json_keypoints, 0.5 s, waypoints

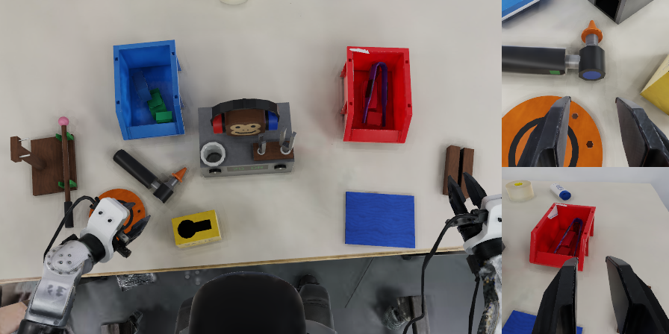R 258 -328 181, 95 16 -26, 17 -99 -2, 20. L 241 199 52, 60 -51 -62, -63 -77 2, 34. Camera 89 -1 922, 26 0 -97, -2 -100 0
{"right": {"points": [144.3, -347.7, 212.8, 255.1, -308.4, 181.6, 261.7, -347.5, 180.9]}, "left": {"points": [168.9, 260.0, 125.7, 223.8, 178.0, 52.2, 258.3, 220.1, 51.1]}}

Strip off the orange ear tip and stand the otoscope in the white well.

{"right": {"points": [144.5, -347.6, 212.6, 255.3, -308.3, 181.4, 261.9, -347.3, 180.7]}, "left": {"points": [200.9, 264.1, 136.1, 238.1, 181.6, 52.8, 280.7, 214.9, 56.4]}}
